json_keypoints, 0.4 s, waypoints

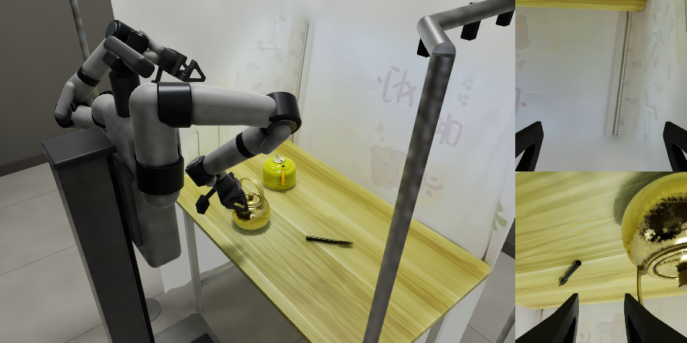R 264 -21 148, 51 -19 -84, 35 94 0, 32. L 280 258 467, 79 0 -61, -3 100 -3, 89. Camera -281 -845 945, 48 67 -56, 81 -59 0
{"right": {"points": [202.6, 1.2, 248.8, 254.6, -45.6, 147.9, 272.7, 3.2, 148.0]}, "left": {"points": [185.1, 257.8, 540.0, 278.6, 312.8, 465.1, 281.9, 203.5, 468.8]}}

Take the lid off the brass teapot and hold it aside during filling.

{"right": {"points": [185.0, 30.4, 222.5, 270.6, 10.6, 136.8, 267.3, 61.7, 137.0]}}
